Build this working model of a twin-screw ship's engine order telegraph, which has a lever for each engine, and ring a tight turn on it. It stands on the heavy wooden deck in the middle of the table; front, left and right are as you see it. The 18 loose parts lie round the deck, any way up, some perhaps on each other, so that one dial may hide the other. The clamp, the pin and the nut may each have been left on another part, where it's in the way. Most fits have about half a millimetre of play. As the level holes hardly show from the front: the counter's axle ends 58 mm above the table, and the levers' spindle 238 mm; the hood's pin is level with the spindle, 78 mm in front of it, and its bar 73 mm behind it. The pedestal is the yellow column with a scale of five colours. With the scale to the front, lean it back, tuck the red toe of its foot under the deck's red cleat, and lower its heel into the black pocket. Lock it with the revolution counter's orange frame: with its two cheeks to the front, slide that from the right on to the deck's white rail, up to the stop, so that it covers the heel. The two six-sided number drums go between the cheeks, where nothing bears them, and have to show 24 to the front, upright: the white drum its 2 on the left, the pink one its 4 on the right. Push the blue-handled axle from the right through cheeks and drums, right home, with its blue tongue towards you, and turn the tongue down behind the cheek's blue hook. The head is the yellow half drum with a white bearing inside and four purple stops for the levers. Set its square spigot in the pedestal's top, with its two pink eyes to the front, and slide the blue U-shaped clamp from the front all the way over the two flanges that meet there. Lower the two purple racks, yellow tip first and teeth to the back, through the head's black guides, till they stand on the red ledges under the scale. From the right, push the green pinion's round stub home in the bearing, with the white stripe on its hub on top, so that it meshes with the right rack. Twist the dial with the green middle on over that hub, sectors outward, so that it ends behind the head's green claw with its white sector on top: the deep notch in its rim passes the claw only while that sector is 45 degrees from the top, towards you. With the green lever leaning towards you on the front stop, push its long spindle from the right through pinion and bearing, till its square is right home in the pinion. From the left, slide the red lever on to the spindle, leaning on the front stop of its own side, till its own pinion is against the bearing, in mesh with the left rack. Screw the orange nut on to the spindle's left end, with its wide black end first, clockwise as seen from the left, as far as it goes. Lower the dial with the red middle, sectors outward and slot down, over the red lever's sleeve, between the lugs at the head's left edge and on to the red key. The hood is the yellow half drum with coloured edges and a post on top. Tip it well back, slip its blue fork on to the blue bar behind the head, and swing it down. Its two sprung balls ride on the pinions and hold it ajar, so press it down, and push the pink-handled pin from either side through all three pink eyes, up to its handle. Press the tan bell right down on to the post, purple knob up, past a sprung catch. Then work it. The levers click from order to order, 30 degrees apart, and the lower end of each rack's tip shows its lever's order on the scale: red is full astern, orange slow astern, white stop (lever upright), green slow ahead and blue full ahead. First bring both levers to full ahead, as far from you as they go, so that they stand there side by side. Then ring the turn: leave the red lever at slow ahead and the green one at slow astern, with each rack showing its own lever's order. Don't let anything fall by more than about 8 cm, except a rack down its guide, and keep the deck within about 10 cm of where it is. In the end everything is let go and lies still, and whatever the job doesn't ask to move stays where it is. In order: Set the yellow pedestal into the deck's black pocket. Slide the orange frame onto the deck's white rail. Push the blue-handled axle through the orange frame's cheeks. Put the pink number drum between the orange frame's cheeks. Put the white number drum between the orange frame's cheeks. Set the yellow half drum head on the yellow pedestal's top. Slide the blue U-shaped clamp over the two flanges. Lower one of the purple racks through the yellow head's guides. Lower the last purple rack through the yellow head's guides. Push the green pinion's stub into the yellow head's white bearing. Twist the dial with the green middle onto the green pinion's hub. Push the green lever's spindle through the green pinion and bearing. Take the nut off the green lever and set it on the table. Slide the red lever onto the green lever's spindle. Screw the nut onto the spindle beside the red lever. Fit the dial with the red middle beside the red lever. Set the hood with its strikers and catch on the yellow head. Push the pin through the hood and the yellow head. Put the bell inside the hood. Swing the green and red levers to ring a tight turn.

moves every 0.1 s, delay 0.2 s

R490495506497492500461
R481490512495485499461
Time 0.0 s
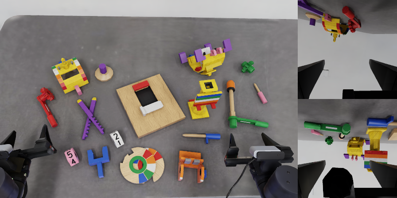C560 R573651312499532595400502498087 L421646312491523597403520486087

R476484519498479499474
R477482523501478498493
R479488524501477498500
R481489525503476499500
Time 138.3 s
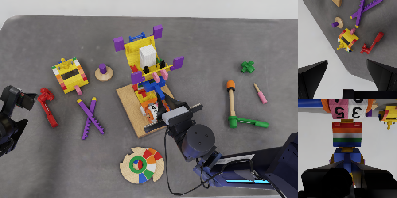C560 R509636336458503591409499458013 L430624316514564575451571449076

L487496495503496504500
L489497496503497503500
L491497496502497503500
L493496497503498503500
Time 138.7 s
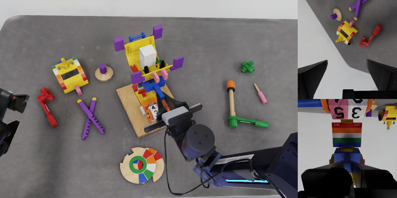C560 R509636336458503591409499458013 L425622315507562578452571449076

L492496497503497503500
L491496497502497503500
L494496498502498502500
L497498499
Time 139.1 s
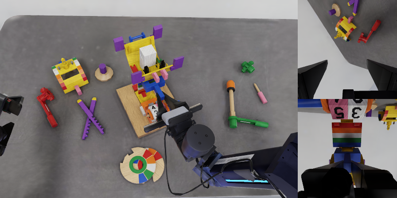C560 R509636336458503591409499458013 L423622313504560580452571449076

L499498500
L498498500
L498497500
L499497500
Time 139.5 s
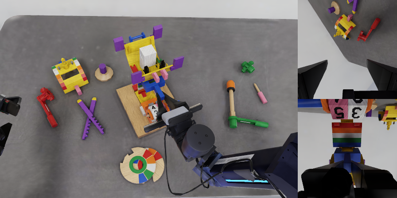C560 R509636336458503591409499458013 L422622313502560580452571449076

L500498500
L500498501
hold
hold
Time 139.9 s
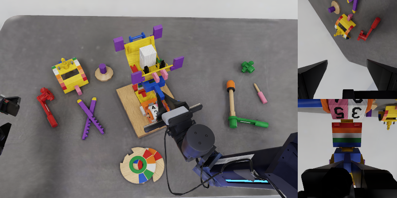C560 R509636336458503591409499458013 L422621313502559581452571449076

hold
hold
R499500503
R499500505
R498500506
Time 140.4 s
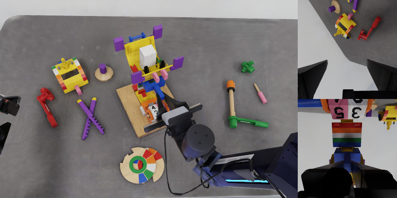C560 R509636337458503591409499458013 L422621313502559581451571449076

R498500506
R497501506
R497501505
R498500503
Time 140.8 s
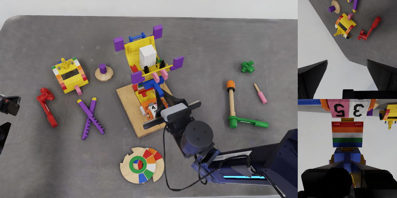C560 R508636339458502591409499458013 L422621313502559581451571449076

hold
hold
hold
R497499506
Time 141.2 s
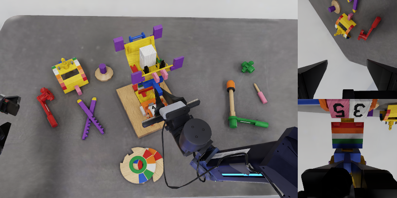C560 R508636340458503591409499458013 L422621313502559581451571449076

R495499512
R496498509
R497498508501501500490
R497498508
R497497509
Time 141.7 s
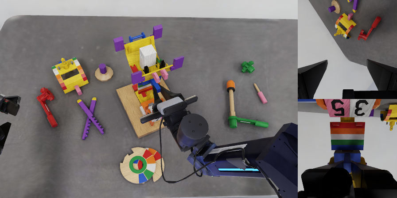C560 R506636343458503591409499458013 L422621313502559581451571449076

R498497507
R499495508501501501490
R499492510502501502490
R500493508502501502490
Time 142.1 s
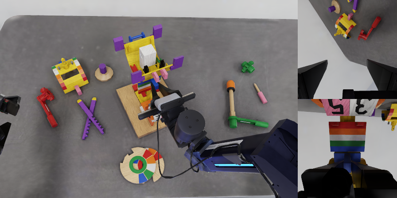C560 R505636346458503591409499458013 L422621313502559581451571449076

R499493505
R499493504
R499493504
R499493504
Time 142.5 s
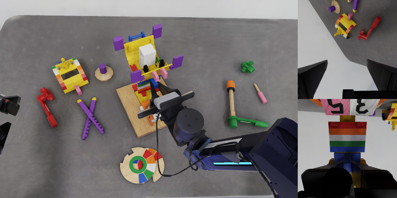C560 R505636346458503591409499458013 L422621313502559581451571449076

R499493504
R499493504
R499493504
R499494504
R499494504
R499493504
R499493504
R499493504
R499498500501500501490
R499502497500499500490
R499501497500500500517
R500501499500500500517
R501501499500500500513
R501502499
R501503499
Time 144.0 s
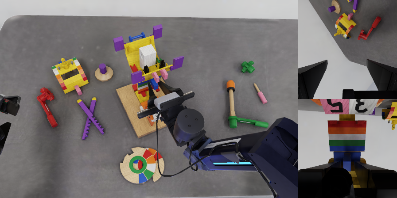C560 R505636346458502591409499458027 L422621313502559581451571449076

R501503499
R500503499
R504502492 L507510508492501499460
R508502484 L515521516485501499460
R506498488 L511519511488500499469
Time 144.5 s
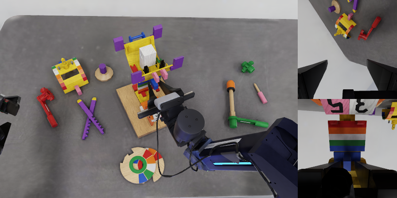C560 R505636346458503591409499458028 L422621314502560580451571449069

R506496488 L511519508488499501488
R507498485 L517521511486500502500
R507498487 L515522510487500502500
R504497494 L515523507488499503500
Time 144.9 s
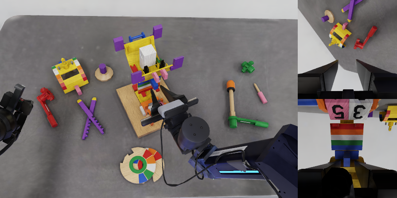C560 R507637340457503590410499457028 L428628319504572569449561439033

R502497499 L519523508488500505500
R500498500 L519523507488500505500
R507486493 L518523504489500507500
R514474487502501501500 L520524503490500509500
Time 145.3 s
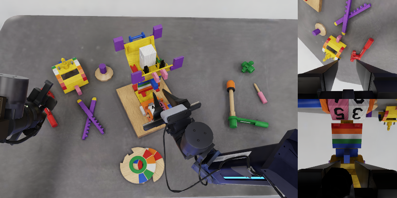C560 R508637338458503591409499458028 L436637323502582557445548432033

R517471486503501501500 L520525502490500509500
R520479492500502499500 L521526500491500510500
R525484499498503497500 L522526498492501512500
R525487502497504496500 L521525497492502512500
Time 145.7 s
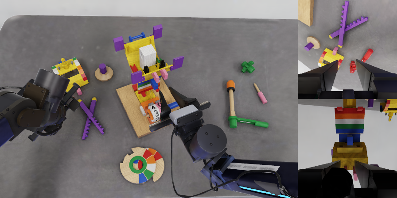C560 R513627334458499591409498458028 L445646325494589546438533429033

R525491502495503495500 L519524496494502512500
R527492502494503495500 L520525494495502513500
R526491502495503496500 L520525493496502513500
R526495501494504495500 L519524491497503514500
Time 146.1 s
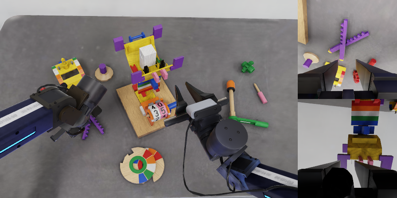C560 R524621334463503593407501463028 L456655325484590539431518430033

R528496501493505495500 L519524490498504515500
R528496501493505496500 L517523490498504514500
R530497499492505496500 L506513493499501509500
R534497497490506497500 L497504497500499505500
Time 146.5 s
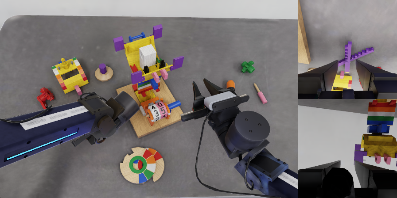C560 R535619335470512595405503470028 L466664323473588538424505435033

R529498497491505497500 L494500498500498503500
R529501494490505498500 L494501497499499503500
R532502490489506499500 L494501497499499503500
R530500490491506499500 L494501497499499503500
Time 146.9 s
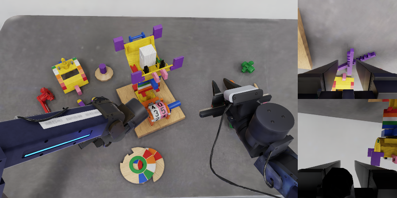C560 R547618334478523595403504477028 L468666322470587539424503436033

R529502487490506500500 L496501498
R531503484488506500500 L497501499
R528501484489506501500
R525503479489506502500
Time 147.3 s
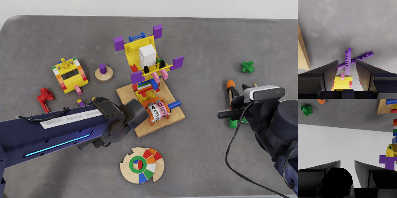C560 R559619330487535593401503485028 L466666321468587538424500435033

R524503476489507502500
R523502476490507502500
R513501485494504502500
R508501486495503502500
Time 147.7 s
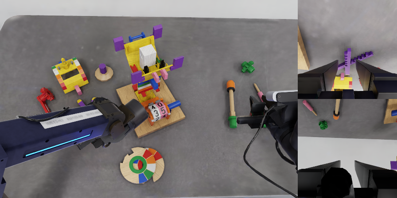C560 R570620323495548588400500494028 L466666321468587538424500435033

R506499485496503502500
R507498484497503502500
R506499486497503502500
R505498489498502502500
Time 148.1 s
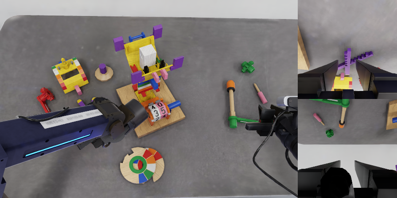C560 R573621317499554584400498499028 L466666321468587538424500435033

R504497491499502502500
R503497492499501502500
R503497492499501501500
R503497492499501501500
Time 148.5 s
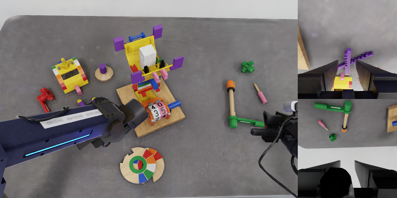C560 R576622313500557582400496503028 L466666321468587538424500435033

R502496493
R500496496
R499496498
R500496499
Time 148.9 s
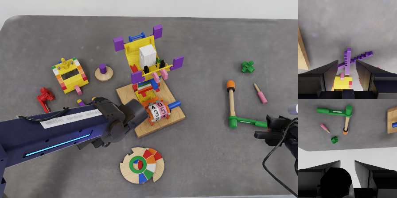C560 R577622311501559581400495504028 L466666321468587538424500435033

R500496499
R500496499
R499496499
R499497499
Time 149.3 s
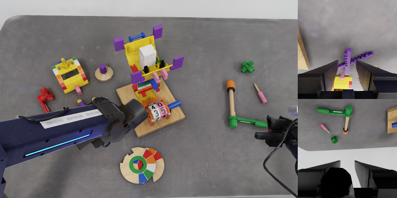C560 R577622311500559581400495504028 L466666321467587538424500435033

R500498500
hold
hold
hold
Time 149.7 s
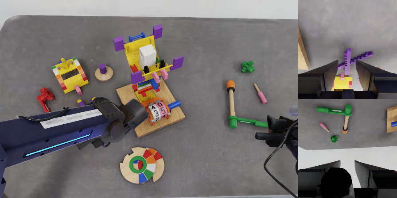C560 R576621311500558581400495504028 L466666321467587538424500435033

hold
L498508503
L495515506
L495517508
L497514509
L499511507
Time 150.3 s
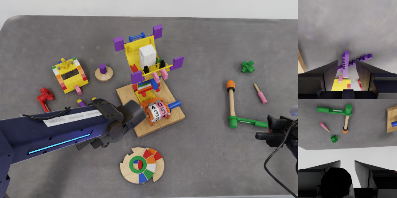C560 R577621311500558581400495504028 L464670322466587537425499434033

L499509506
L500505504
L501502502
L502501501500501500468
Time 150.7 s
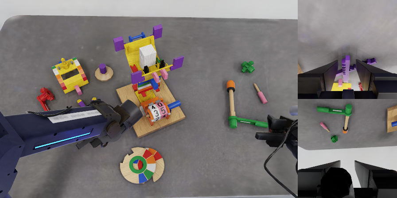C560 R577621311500558581400495504028 L463674324466586537425499434033

L502501501500501500468
L502500501500501499482
L502500500500501499487
L502500500500501499487
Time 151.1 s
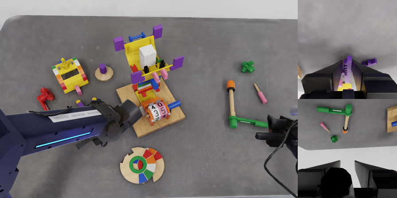C560 R577621311500558581400495504028 L463674324466586538425499434015

L502500500500500499487
L501493500
L501486499
L501474500
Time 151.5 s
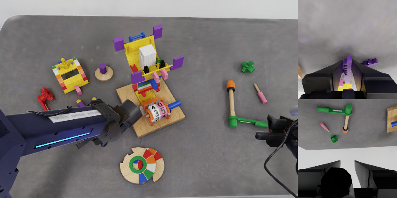C560 R577621311500558581400495504028 L463674325467586538424500435014

L500468499
L499479498
L499492497
L499500498
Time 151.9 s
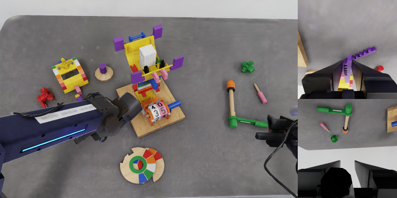C560 R577621311500558581400495504028 L463665325468586539424501435014

hold
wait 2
L507479496502500496490
L515458492504501491490
L519450492505497485490
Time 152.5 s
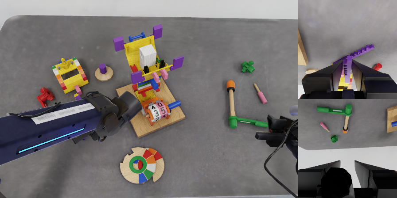C560 R577621311500558581400495504028 L463664325468587538424501435014

L518456492503494483490
L515464493501491483490
L515466495500491482490
L514469497500490481490
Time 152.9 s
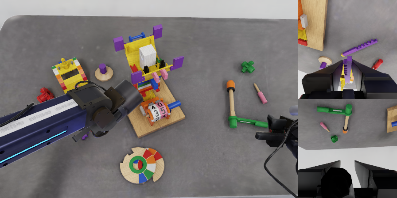C560 R577621311500558581400495504028 L470647322482589542429518432014

L513470498499490481490
L512471499498489482490
L512472500498489482490
L511472501498489482490
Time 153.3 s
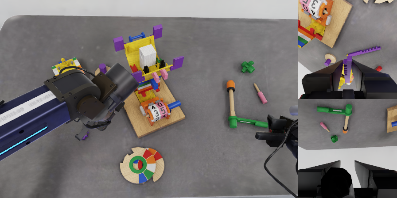C560 R577621311500558581400495504028 L475636322497591541441532426015

L511471502498489482490
L511471503497489482490
L510471503497489482490
L509471503497489481490
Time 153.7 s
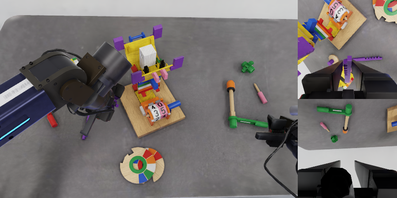C560 R577621311500558581400495504028 L480624322513591540463542417014

L509472504496490481490
L509470505496490481490
L509470505496490482490
L509470505496491482490
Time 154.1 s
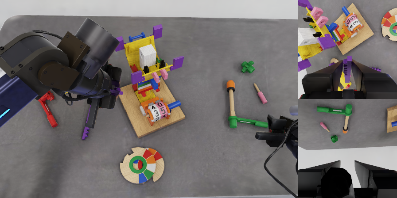C560 R577621311500558581400495504028 L484613324529587539485545412014

L508470506495491482490
L508469507495491481490
L507469507495491481490
L507469507494492481490
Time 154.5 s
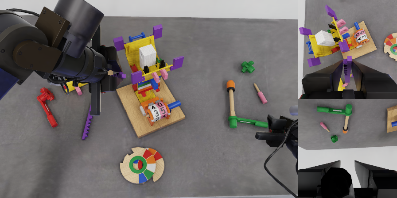C560 R577621311500558581400495504028 L486601327543581540506541409014

L507468508494492480490
L507468509494493480490
L507467511494493480490
L507467513494494480490
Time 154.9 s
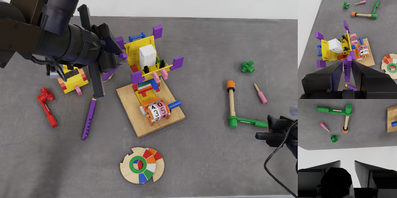C560 R577621311500558581400495504028 L488590330556572541525532409014

L507468515494494480490
L511472519494496480490
L514475522494497481490
L517487522494499485490
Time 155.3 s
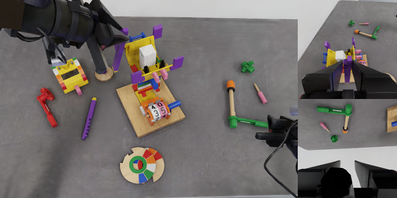C560 R577621311500558581400495504028 L490579335568561541540517410014

L517495519496500489490
L515499515497501492490
L512497512499501493490
L509499507500501495490
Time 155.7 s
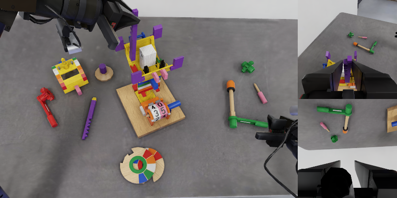C560 R577621311500558581400495504028 L496577343575553539544504410014

L506502505501501497490
L505504504
L505502502501501497490
L506501502501501497490
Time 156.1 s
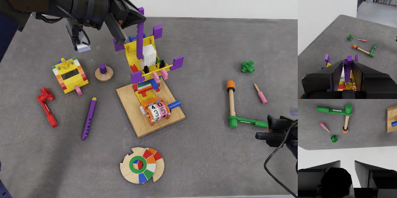C560 R577621311500558581400495504028 L498579346577551538544501410014

L506501502501502497490
L505500501501502497490
L504498500
L503495500
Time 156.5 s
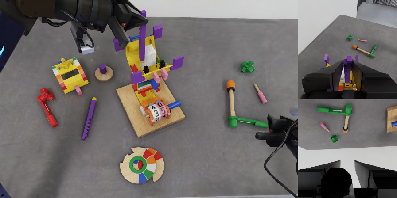C560 R577621311500558581400495504028 L499581347577551538544500410014

L502495499
L502495499
L502495499
L501497499
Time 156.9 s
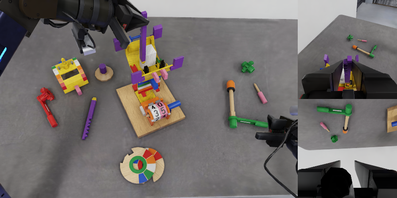C560 R577621311500558581400495504028 L500581347578550538544499410014

hold
hold
hold
hold
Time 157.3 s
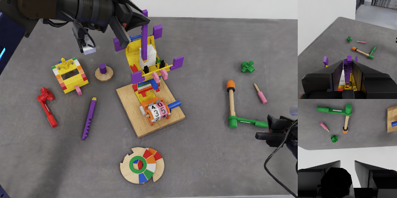C560 R577621311500558581400495504028 L500580347579548538543500410014

hold
L500503500
L500506499499499501490
L500508499
L500509500
L501510501
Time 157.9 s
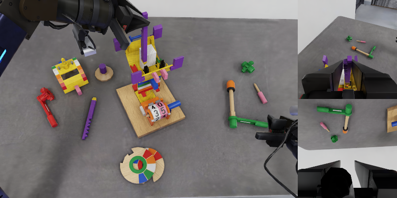C560 R577621311500558581400495504028 L500582347579549537543499410014

L501509501
L501506501
L501505500
L500506500
